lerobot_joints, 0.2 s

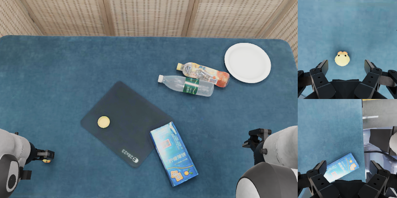R joints 1 -40 -1 -154 0 112 44, 323 -248 293, -3 1 -100, -100 -1 3, 85. L joints -5 -7 36 -171 19 165 141, 281 392 57, 0 1 -100, -14 99 1, 72. Camera 250 8 867, 35 3 -94, 13 -99 2
{"right_j1.pos": 0.8, "right_j2.pos": -40.1, "right_j3.pos": -0.8, "right_j4.pos": -154.3, "right_j5.pos": 0.2, "right_j6.pos": 112.3, "right_j7.pos": 44.4, "right_grip.pos": 100, "left_j1.pos": -4.7, "left_j2.pos": -7.0, "left_j3.pos": 36.4, "left_j4.pos": -170.8, "left_j5.pos": 18.9, "left_j6.pos": 164.6, "left_j7.pos": 140.5, "left_grip.pos": 85}

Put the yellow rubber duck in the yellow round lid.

{"right_j1.pos": 0.8, "right_j2.pos": -40.1, "right_j3.pos": -0.8, "right_j4.pos": -154.3, "right_j5.pos": 0.2, "right_j6.pos": 112.3, "right_j7.pos": 44.4, "right_grip.pos": 100, "left_j1.pos": -5.4, "left_j2.pos": -7.4, "left_j3.pos": 37.3, "left_j4.pos": -171.6, "left_j5.pos": 18.0, "left_j6.pos": 165.1, "left_j7.pos": 141.5, "left_grip.pos": 85}
